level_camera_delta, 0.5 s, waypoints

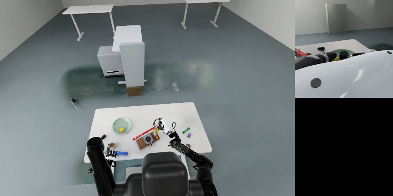R 37 1006 562, -96 1 29, 29 -1 96, 26, tips -26 117 185, -32 168 206, -38 125 157, -59 130 148, -79 136 140. L -336 1046 380, -21 -8 98, -13 99 5, 36, tips 9 113 197, 11 182 203, 23 127 151, 45 133 146, 66 138 140. Camera 1238, -2 76 65, 100 2 0

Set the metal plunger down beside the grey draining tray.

R513499496500500500506l500500500 L500500500500500500504t500500500i500500500
